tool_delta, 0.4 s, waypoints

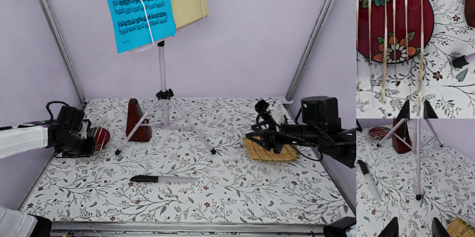R 226 441 448, -68 46 57, 60 -10 80, 36. L -345 579 493, 0 88 47, 100 -3 4, 16. Camera 663, -1 65 76, 100 2 0

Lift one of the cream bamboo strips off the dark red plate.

R515486505509498492501 L496507509501493506499
